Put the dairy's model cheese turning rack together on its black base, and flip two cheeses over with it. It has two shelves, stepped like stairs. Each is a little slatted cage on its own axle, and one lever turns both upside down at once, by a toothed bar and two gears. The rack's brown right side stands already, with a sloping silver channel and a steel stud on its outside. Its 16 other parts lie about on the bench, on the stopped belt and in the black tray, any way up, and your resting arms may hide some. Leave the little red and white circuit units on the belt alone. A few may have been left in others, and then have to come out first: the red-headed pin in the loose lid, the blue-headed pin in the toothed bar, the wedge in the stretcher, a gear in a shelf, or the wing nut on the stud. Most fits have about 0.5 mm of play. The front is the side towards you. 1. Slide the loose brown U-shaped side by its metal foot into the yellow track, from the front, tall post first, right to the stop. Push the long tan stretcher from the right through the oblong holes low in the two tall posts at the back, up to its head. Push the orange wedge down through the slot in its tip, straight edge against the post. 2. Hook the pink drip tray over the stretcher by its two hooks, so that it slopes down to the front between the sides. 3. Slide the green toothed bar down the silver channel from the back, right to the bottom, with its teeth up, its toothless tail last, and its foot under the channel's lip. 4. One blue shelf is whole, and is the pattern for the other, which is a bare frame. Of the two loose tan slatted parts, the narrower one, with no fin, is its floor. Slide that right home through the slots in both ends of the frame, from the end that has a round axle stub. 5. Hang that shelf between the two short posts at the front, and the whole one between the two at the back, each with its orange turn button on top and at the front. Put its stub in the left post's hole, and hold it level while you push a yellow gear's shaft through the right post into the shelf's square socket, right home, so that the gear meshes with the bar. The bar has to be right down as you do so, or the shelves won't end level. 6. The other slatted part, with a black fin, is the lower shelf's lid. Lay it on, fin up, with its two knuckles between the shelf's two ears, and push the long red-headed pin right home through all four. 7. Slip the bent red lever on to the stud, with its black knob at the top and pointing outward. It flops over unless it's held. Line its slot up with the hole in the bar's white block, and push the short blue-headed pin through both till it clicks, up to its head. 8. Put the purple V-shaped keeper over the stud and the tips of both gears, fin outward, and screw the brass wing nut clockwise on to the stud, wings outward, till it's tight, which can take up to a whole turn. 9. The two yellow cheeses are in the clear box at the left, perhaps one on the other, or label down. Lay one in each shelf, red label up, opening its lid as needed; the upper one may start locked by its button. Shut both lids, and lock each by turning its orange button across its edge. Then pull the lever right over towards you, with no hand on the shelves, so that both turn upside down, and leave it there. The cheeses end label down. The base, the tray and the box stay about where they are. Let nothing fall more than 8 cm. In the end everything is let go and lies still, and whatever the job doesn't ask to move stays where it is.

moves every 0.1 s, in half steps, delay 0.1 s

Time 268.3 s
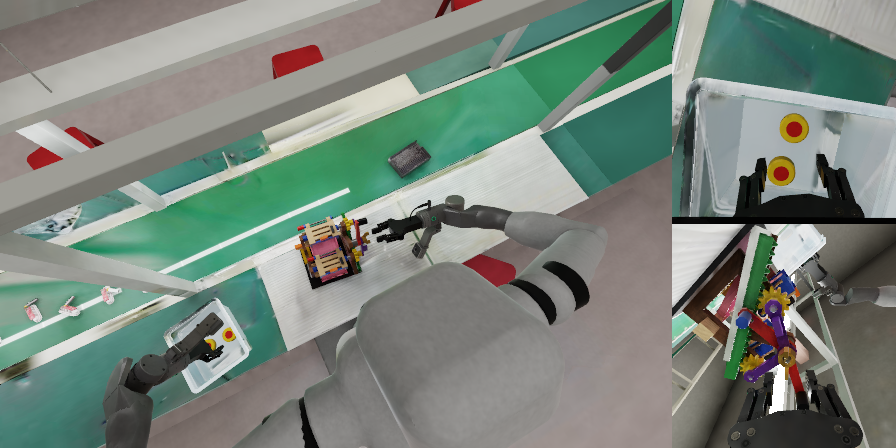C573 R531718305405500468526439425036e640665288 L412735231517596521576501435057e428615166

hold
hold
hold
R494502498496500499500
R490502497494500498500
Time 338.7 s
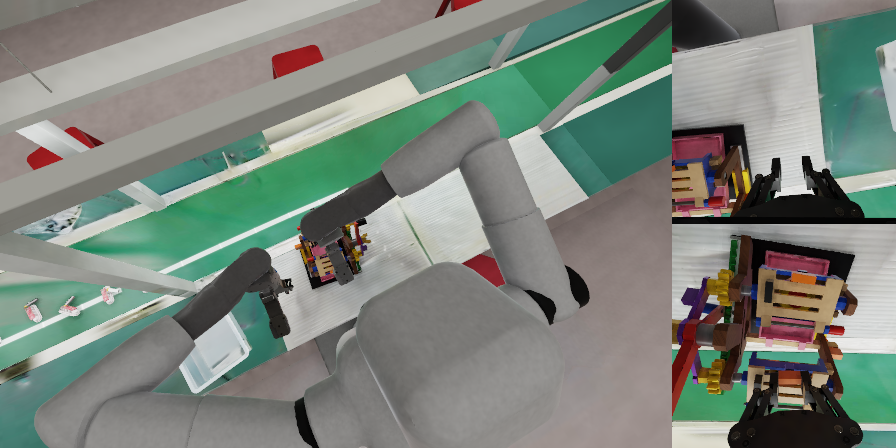C573 R492716301496599513413503451024e558610319 L462723264505599487405500467024e415619216

R501504498
R501504498
R501502496
R501502496
R501502498
hold
R501502498
R501502498
R501502498
R501502498
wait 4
R501502498501480498500
R501502498502458494500
R500498500502440492500
R500498500503430490500e503510503
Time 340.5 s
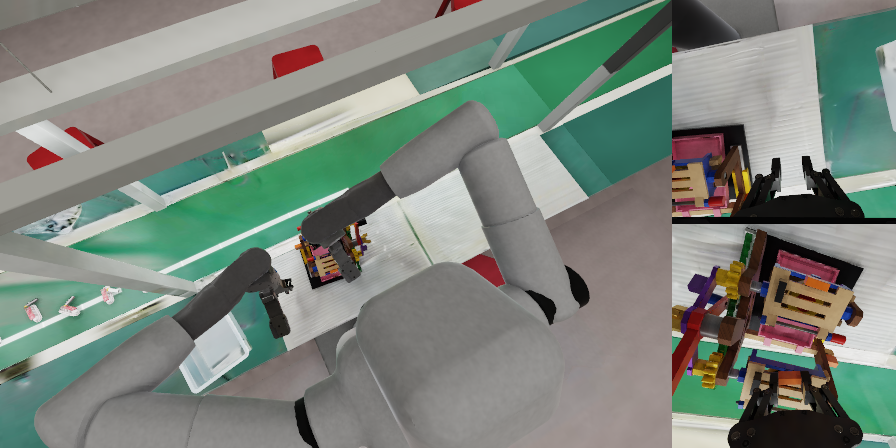C573 R492717301495599513426506433024e557609319 L462723264505599487405500467024e415619216

R500498500503426490500e506522508
R500500500501428490500
R500500500501430490500
R500500500503428490500e508528509
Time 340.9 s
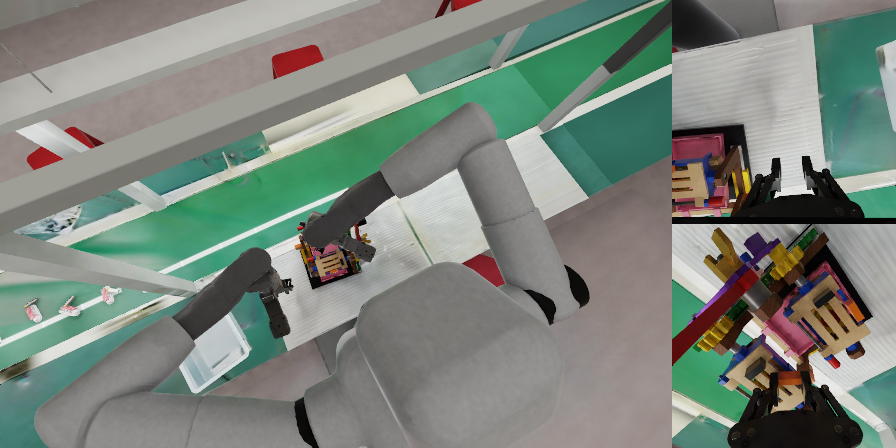C573 R492717301495599513473511404024e558612320 L462723264505599487405500467024e415619216

R500498500504428489500e510540514
R501500498501430490500
R500500500500444492500
R501500498500458494500e504504501
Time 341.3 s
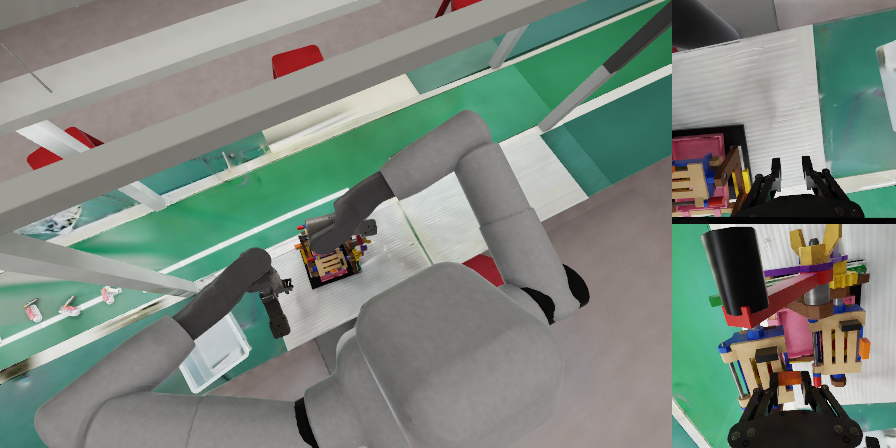C573 R492717301496599514527514405024e559618322 L462723264505599487405500467024e415619216

R500500500499480497514e497484497
R501498503500496500511
R499496504502500501506
R498496506
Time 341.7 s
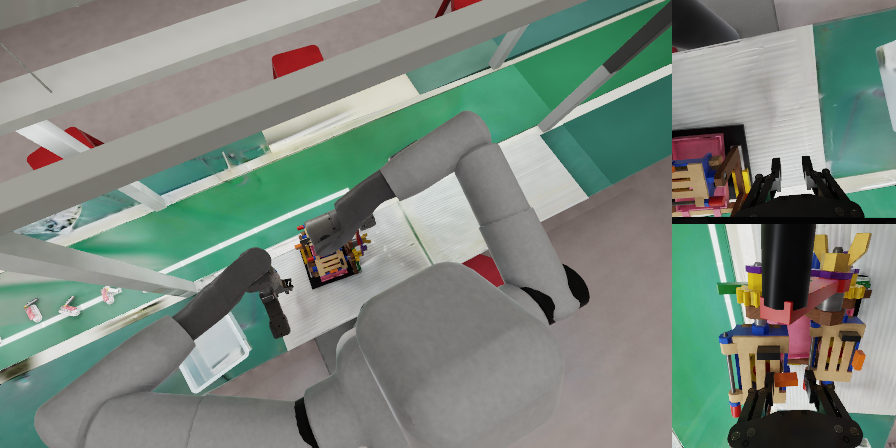C573 R492717300496599512540513409034e559619322 L462723264505599487405500467024e415619216

R498496506
R498496506
R498496506
R498498506
R498498506
R498496506
R498496506
R498496506
R498496506
R498496506
R499498504
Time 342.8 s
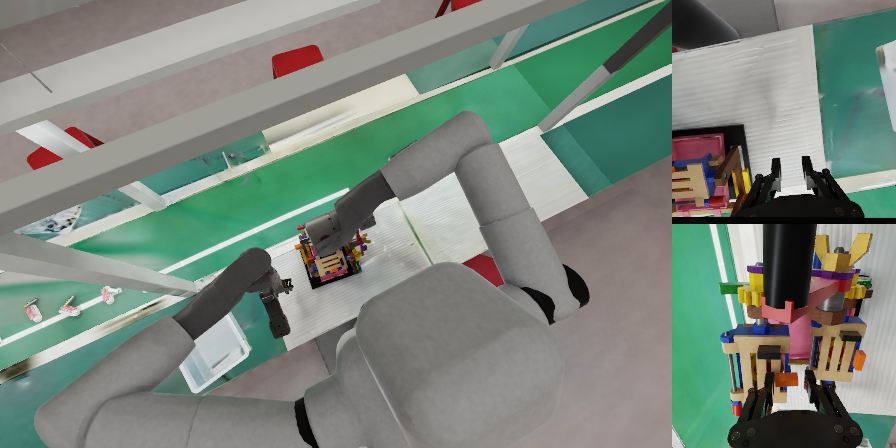C573 R492717301496599513540513409034e559618322 L462723264505599487405500467024e415619216

hold
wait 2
R500482500
R503466497
R509458480498504506485e512444495
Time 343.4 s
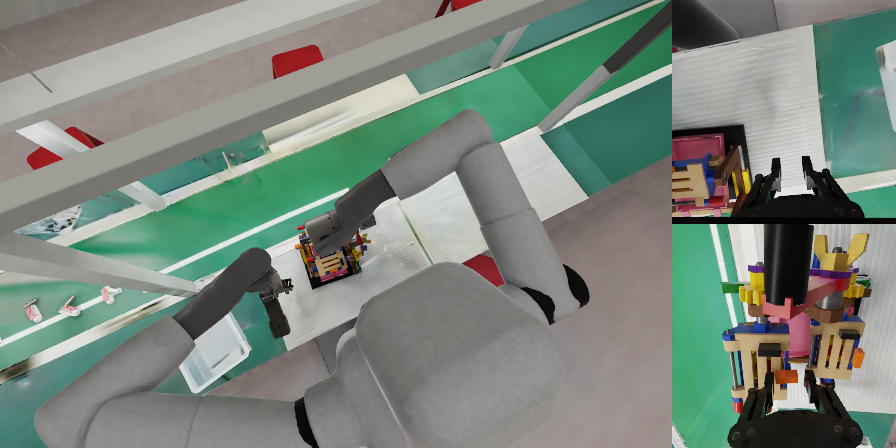C573 R492715300496599513540513409034e560617322 L462723264505599487405500467024e415619216

R515460461494510513485e521432494
R523490448487512508490
R527522433477514499500
R524546438474508488500e482520498
